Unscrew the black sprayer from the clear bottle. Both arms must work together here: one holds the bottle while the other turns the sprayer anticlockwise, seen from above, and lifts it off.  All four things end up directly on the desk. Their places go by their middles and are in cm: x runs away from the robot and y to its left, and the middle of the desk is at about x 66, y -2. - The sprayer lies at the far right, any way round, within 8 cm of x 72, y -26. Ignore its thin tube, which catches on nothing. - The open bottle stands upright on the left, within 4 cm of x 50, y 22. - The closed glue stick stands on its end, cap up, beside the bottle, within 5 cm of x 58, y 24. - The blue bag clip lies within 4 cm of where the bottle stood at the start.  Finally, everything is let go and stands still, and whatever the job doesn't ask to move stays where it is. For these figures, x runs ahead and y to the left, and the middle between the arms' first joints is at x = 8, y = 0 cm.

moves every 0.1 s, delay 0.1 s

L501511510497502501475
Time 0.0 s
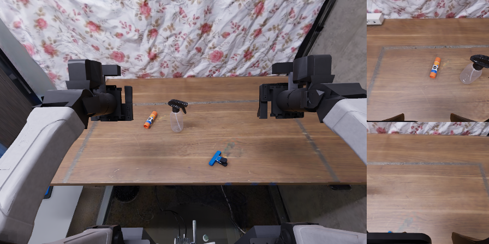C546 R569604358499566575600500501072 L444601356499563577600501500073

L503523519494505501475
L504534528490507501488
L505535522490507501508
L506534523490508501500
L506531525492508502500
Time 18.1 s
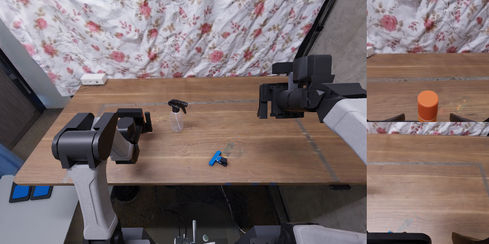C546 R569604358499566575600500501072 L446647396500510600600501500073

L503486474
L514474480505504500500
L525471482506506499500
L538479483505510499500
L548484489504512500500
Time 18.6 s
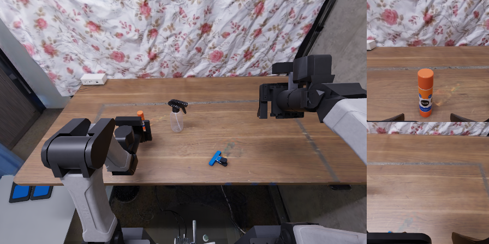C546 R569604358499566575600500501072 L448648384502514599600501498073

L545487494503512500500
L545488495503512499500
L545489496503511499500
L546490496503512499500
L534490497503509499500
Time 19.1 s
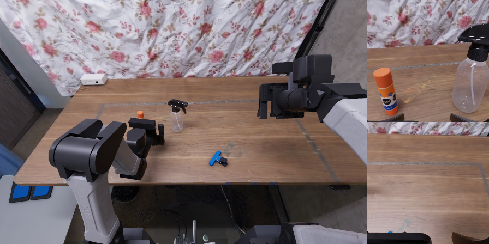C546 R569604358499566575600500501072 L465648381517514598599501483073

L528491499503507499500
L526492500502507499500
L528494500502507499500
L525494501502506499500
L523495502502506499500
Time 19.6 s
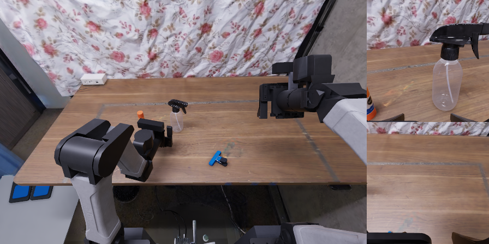C546 R569604358499566575600500501072 L474648379524514596597501475073

L520493503502505499500
L519492504502504499500
L519490505503505499500
L519491505503505499500
L518492505502504499500
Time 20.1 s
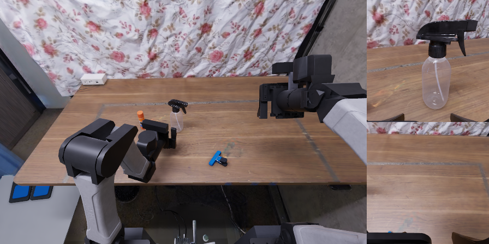C546 R569604358499566575600500501072 L479649378528514595596501472073

L516492505502504499500
L514491506503503499500
L511491506502502499500
L510492505502502499500
L510491506503502499500
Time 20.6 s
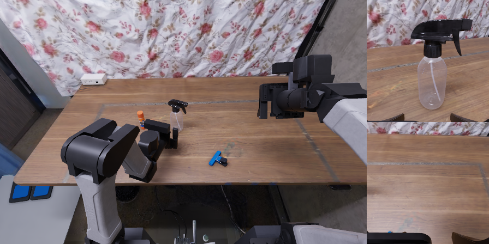C546 R569604358499566575600500501072 L480649378529515594595501470073

L510490506503502499500
L508492504502502499500
L505496502
L502498501
L502499500
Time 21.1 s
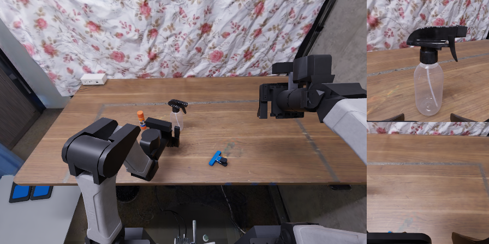C546 R569604358499566575600500501072 L482647379531512594595501469073

hold
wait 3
L504502513
L508504523
L510506528
L506507517
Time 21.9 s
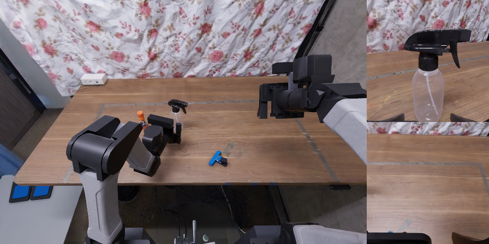C546 R569604358499566575600500501072 L484647385531511594595501469073

L505508513
L505508512
L505508513
L504508510
L504507508
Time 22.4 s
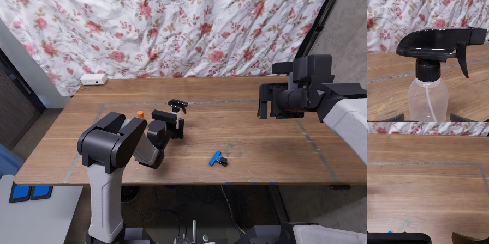C546 R569604358499566575600500501072 L487648391531511594595501469073

L503507508
L503507508
L503508508
L502508506
L501507504
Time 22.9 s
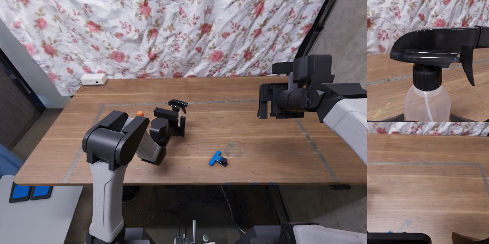C546 R569604358499566575600500501072 L488649395531511594595501469073

L500507501
L500506500
L500506500
L500506500
L500506500
L500504500
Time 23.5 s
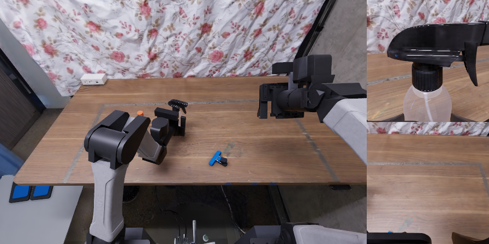C546 R569604358499566575600500501072 L488650395531512594595501469073

hold
hold
hold
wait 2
L500499500500500500467
L500499500500500500467
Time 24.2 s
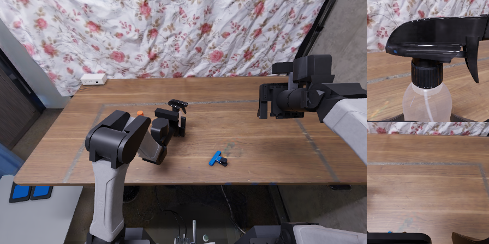C546 R569604358499566575600500501072 L488651395531513594595501469067

L500499500500500500481
L500499500500500500485
L500499500500500500485
L500499500500500500485
R486499493498498500476 L501493493
R473497487497495499476 L502486487500501500490
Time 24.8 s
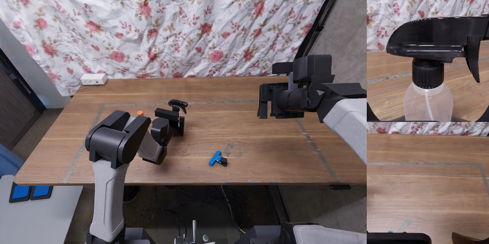C546 R569604358499566575600500501066 L488651395531513594595501469056

R463495481496494499489 L503480480
R474490488500497500509 L501481482
R476486489501499500500 L501479478503504499490
R474487486499499499500 L500481472503506499490
R464488482498496499500 L502483464502509500490
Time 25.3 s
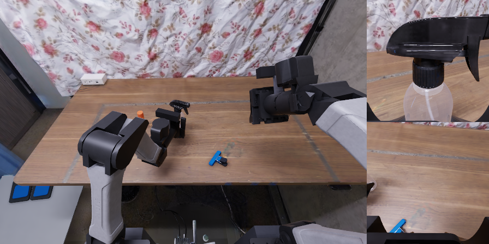C546 R556605351493571570599499511048 L490649390534515593594501466056

R476489489 L504482473503508499490
R477491490499499499500 L508484470504511499490
R474492487498499499500 L509488464504513499490
R464492484497497499500 L509492455503516500490
R474496491 L508491466503513501490
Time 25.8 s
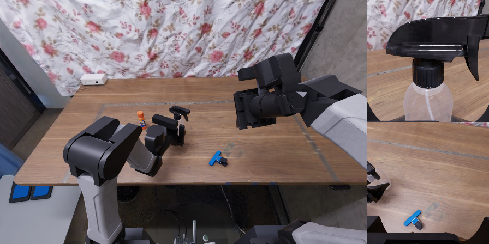C546 R543601344488574567598498520048 L491647378543515589590499457056

R475498491497500499500 L509490466503514501490
R472498489496499498500 L509490463504515500490
R463496485496497498500 L509492455504517500490
R473496491 L508493466504514501490
R474498492497499499500 L509494464504515501490
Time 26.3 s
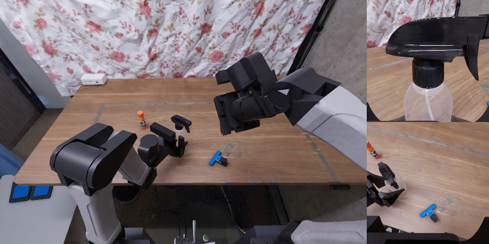C546 R530600337484577562596498528048 L494647365557515581582499443056

R471498490496498499500 L509492461504516501490
R462498487495495499500 L509493453504517501490
R459502490494494498500 L511494451504519500490
R460506495494493498500 L511495451504519500490
R464508498494493498500 L509496454504518500490
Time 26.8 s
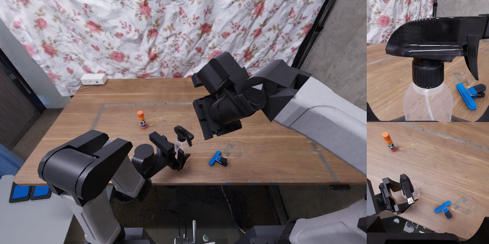C546 R516599333480581555593499536048 L497648350570515570570499429056

R475508497495495498500 L507494464504514500490
R477508498495494499500 L504493478504509500490
R479508499495494499500 L502493487504505500490
R478510500494493499500 L500493491504503500490
R481511499494493498500 L500494492504503500490
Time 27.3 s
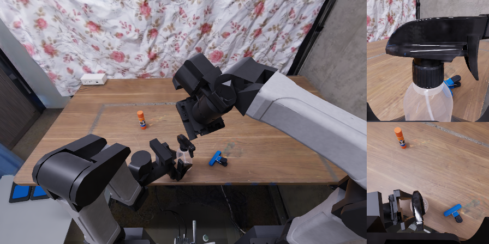C546 R507601333478584550591499542048 L499648342578514561562499421056

R484509499495493498500 L499493493504503500490
R485507498496493499500 L499494493504502500490
R486507498496493499500 L499495495503501501490
R486507498496494499500 L499497498
R486508498496494498500
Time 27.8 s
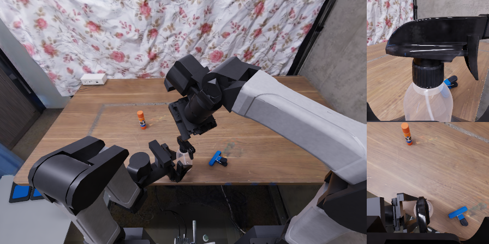C546 R503603334476586546589500546048 L499646340579512560560501420056

R488508497497495498500 L500502499
R491506497497495498500 L500503499
R494505497498496499500 L500503499
R494504498498497499500 L499502500
R495504498498498499500
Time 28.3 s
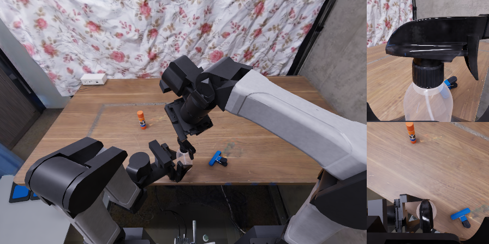C546 R501604334476587543587500549048 L499646340579512559560502420056

R495504498
R496504498
R497503498
hold
hold
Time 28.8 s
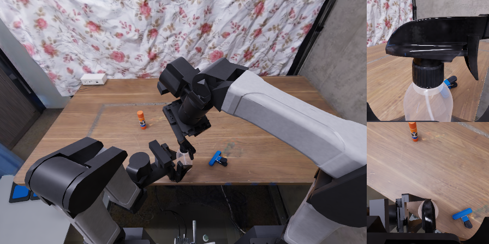C546 R500605334476588542586500550048 L499646340579512559560502420056

hold
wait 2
R498510505500499500500
R495518508500498500500
R495524509500497499500
R501525505498498497500
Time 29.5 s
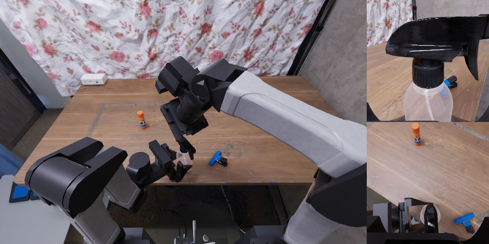C546 R497606335473586543585501552048 L499646340579512559560502420056

R502524505498498497500
R502521505
R502520505
R503520504498499497500
R503519505498500498500
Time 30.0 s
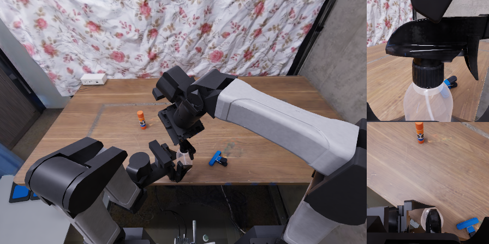C546 R495611336472586542583501555048 L499646340579512559560502420056

R503519505
R504519505498500498500
R505518505
R506516505
R507513504498501498500
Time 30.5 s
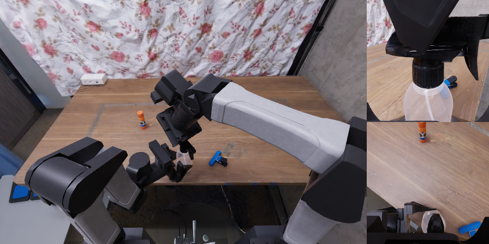C546 R494614337471587541582501557048 L499646340579512559560502420056

R507512504
R507511504
R507511503499502498500
R507511503499502498500
R506509502
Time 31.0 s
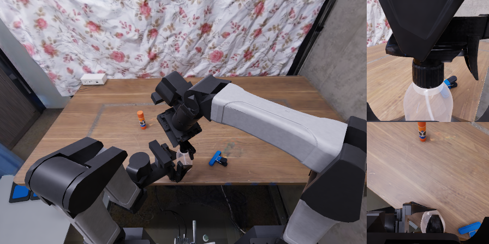C546 R494616338472587540582500557048 L499646340579512559560502420056

R503504502
R501501501
hold
hold
R500501500500500500462
R500501500500500500462
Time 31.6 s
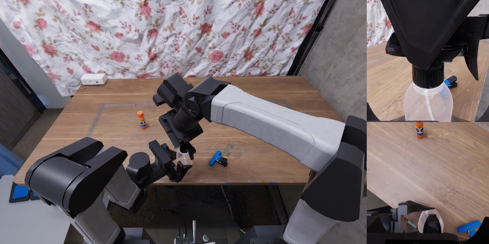C546 R495617338473588540583500556041 L499646340579512559560502420056

R500500500500500500476
R500500499500500500485
R500500500500500500485
R500500499500500500485
R500499499500492500490 L501500499500505500490
R499499499500484500490 L501500499500509500490
R499498499500478500490 L502499499500514500490
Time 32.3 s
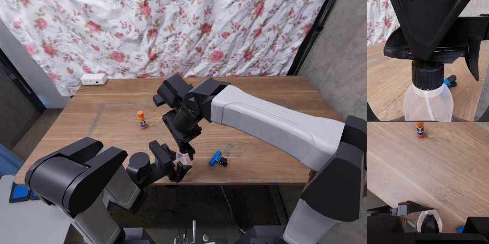C546 R495618338472588539581500559026 L499647339580513558559501419056

R500496499501474500490 L503497500502516500490
R500495499501472500490 L504497500502517500490
R500495498501471500490 L504497499502517500490
R500495498502471500490 L503497499503518500490
R499494497501471500490 L503497499503518500490
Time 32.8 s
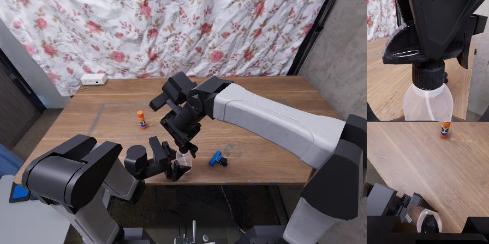C546 R495618338462588528560501580026 L499647339589514544544500410056

R499493498501471500490 L502497498503518500490
R498491499501471501490 L502496499503517499490
R497488500503470502490 L500494503505516499490
R497486501503471502490 L500493504505516499490
R497486501503471502490 L500493504506516499490
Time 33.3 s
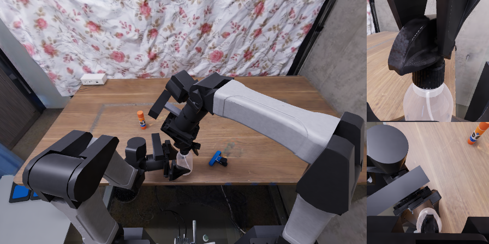C546 R496619337456589512529501596026 L500648337596516523524497403056

R496486501503471503490 L499492505507515498490
R496486501503471503490 L499491507508515498490
R496486501503471503490 L499491507508516497490
R496480501503471503490 L500490510511516497490
R496475501503471503490 L500489512514515496490
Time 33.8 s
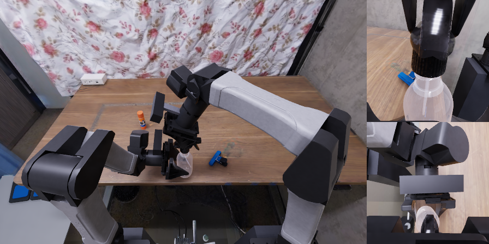C546 R496616336455589496495502600025 L500649334598517503505489401056

R498466500507479507490 L500488515518511495490
R499459502511487511490 L502488517520507494490
R507452494512493513490 L502490515517504494490
R513441488514497515490 L501492510510502496490
R516435484515498516490 L500493508506501497490
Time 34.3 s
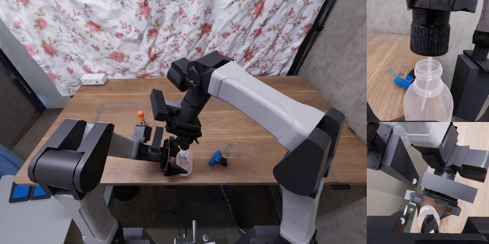C546 R497609335453588490475498597025 L500648336599516494494497400056

R514446485513498514490 L500493508505501497490
R512460488510499511490 L500494507503500497490
R510472490507499508490 L500496504
R510475491506499507490
R509474491507499507490 L500501498497500500490
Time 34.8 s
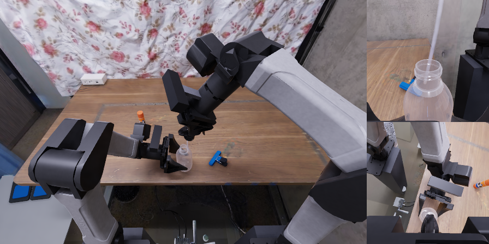C546 R501594331441581500476483595025 L500646338599513494493505400056

R508474492507499507490 L500501498
R507476492506499507490
R507478493505499506490
R507480493505500506490
R507480493505500505490
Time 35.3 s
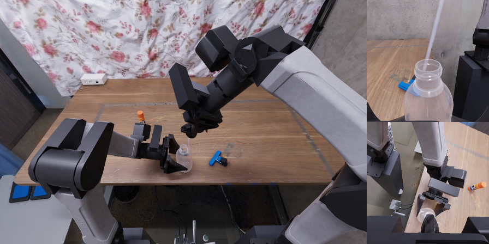C546 R503589329437578503477478595025 L500646338599513494493503400056

R507479492505500505490
R506481493505500505490
R505483494504499504490
R505485495504499504490
R504487496503500503490
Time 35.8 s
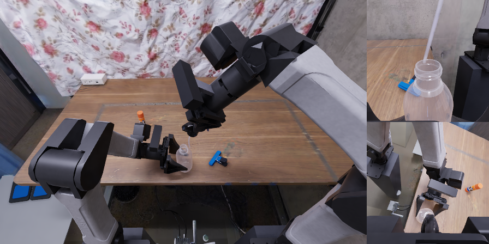C546 R504587329436576505477475594025 L500646338599513494493503400056

R505487496503500503490
R504487495503500503490
R504487496503500503490
R503490497502500502490
R501495499
R500498500
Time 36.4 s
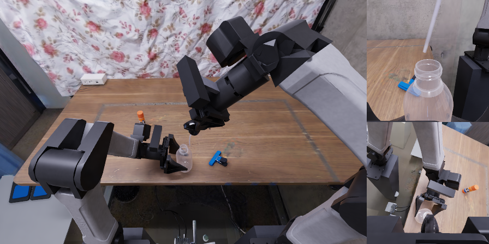C546 R505584327434575506478472593025 L500646338599513494493502400056

hold
hold
hold
hold
hold
hold
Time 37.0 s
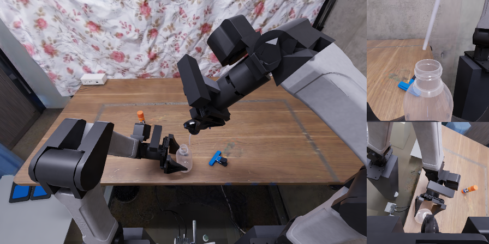C546 R505583327433574507478472593025 L500646338599513494493502400056

hold
R506507512502503499490 L494497506500495501490
R514514524505506499490 L489493511500491501490
R520521534506508498490 L484491514498486501490
R518520523504506496490 L487491508495489501490
R518519523505506495490 L488492507493488501490
R519519527507507496490 L487493509495487500490
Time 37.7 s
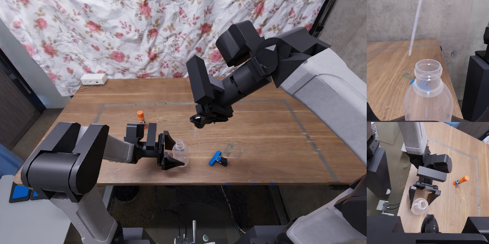C546 R509587336434574515485467593025 L496644343599513505504507400056

R525524533507509495490 L483492512495484500490
R521520523505507495490 L487494508494488500490
R521520523505507495490 L488495508494487500490
R521520527506508496490 L487495510497486500490
R526524532507510495490 L483495512497484500490
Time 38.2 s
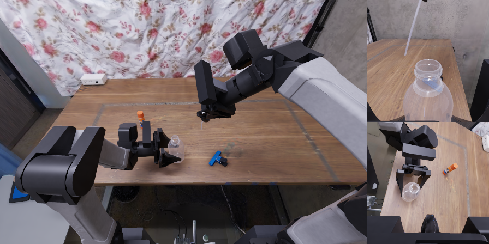C546 R516593348437573527492460591025 L492643347597512519518505402056

R521521522504508495490 L487497509497487500490
R521521521504507495490 L487496510498487500490
R522521526505508495490 L486496511499486500490
R527526532506510495490 L483496513499483500490
R521524522503508495490 L487496510499487500490
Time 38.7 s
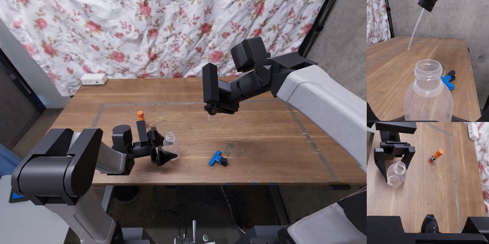C546 R523598360441570540501451587025 L487643351593513534534503406056

R521527522502508494490 L486496511499486500490
R521529526503508494490 L485495513501485500490
R526534533503510494490 L482495514501483500490
R522535523500508494490 L486495510500486500490
R521537523499509494490 L485495511500486499490
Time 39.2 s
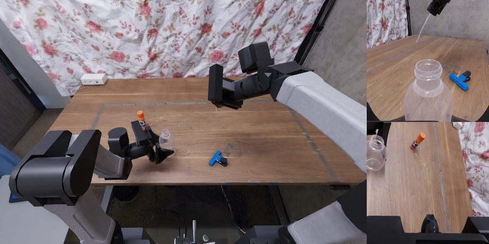C546 R530601371447567553509443581025 L482643354587514548548502413056

R522536527501509494490 L484494513501485499490
R525537533502510494490 L481495515501483499490
R523538522499509494490 L485497510500486500490
R522539521498509494490 L484497510500486500490
R523537524500509495490 L483496512501485500490
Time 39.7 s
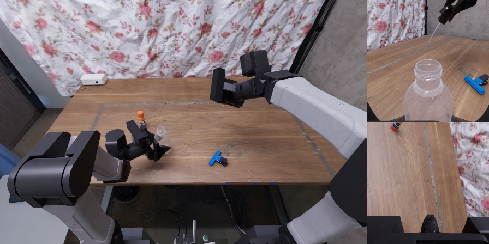C546 R537607382455564562516437576025 L477643358578514561561501421056

R526538531502511495490 L481494514502483499490
R523538520499509495490 L484494511502486499490
R522541519498509495490 L483497511500485499490
R523539523500509495490 L482498511500484499490
R527540529501511495490 L480497513501482499490
